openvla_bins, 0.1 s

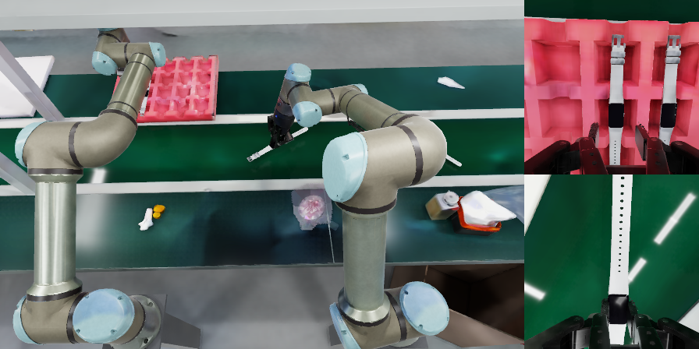R 50 -118 1187, -19 60 77, 54 72 -43, 23. L -501 -378 1308, 0 38 93, -100 3 -1, 45. Camera 1026, -1 -51 -86

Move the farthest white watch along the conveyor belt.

128 130 131 128 128 128 0 128 128 128 128 128 128 132
